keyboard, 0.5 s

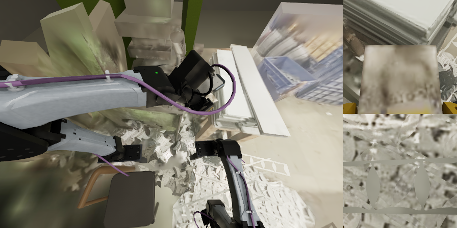R 295 894 -289, 26 85 -46, -96 16 -24, 77. L 141 314 245, 69 63 36, 44 2 -90, 52. Camera 1236, 2 87 49, 100 -3 0

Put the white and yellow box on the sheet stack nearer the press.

L> d108 f59 w38 k2 j4 x5
